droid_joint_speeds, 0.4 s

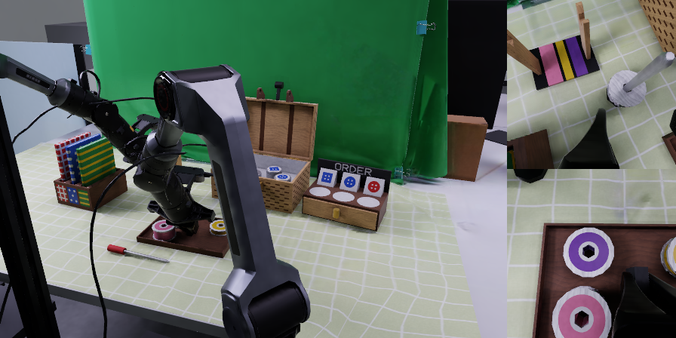R joints 56 113 -61 -54 33 97, 312 -21 22, 54 2 -84, 4 -100 0, 12. L joints -22 105 -65 3 20 -3, 421 131 89, 53 -20 -82, -37 -93 -1, 65. Camera -370 -413 490, 87 31 -39, 34 -94 0

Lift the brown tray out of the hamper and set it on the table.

[0.00, -0.03, 0.01, 0.01, 0.00, -0.02, 0.74, -0.01, 0.34, -0.17, 0.05, -0.21, -0.05, 0.40]
